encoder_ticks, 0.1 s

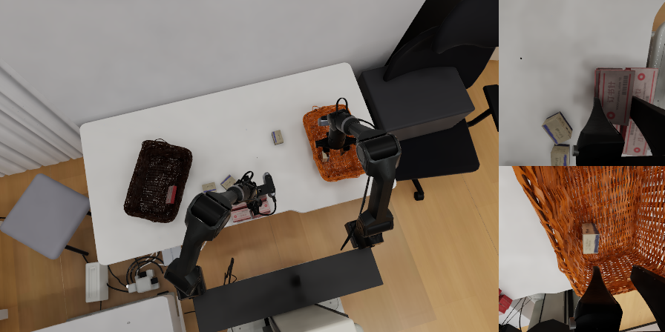R joints 1 116 -63 -5 51 15, 301 -315 124, -21 -8 -98, -22 -97 13, 43. L joints -49 121 -55 -5 15 42, 227 15 72, 10 -19 -98, -99 -2 -10, 39. Camera -56 113 1428, 28 -8 -96, -26 -97 0
2062,3368,1333,1996,2629,2219,43,1487,3424,1420,1989,2215,2526,39

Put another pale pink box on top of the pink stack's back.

2062,3368,1333,1996,2629,2219,42,1493,3438,1424,1984,2196,2533,0
